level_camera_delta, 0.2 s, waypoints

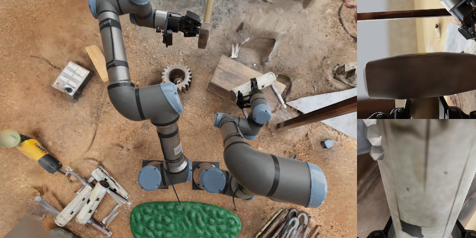R 417 946 398, 21 67 72, -32 -64 69, 71. L 109 664 548, 98 5 -18, -4 100 6, 37. Camera 1133, -1 98 22, 100 1 0

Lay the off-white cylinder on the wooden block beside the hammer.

R500498501501500500459 L500500500500500500463
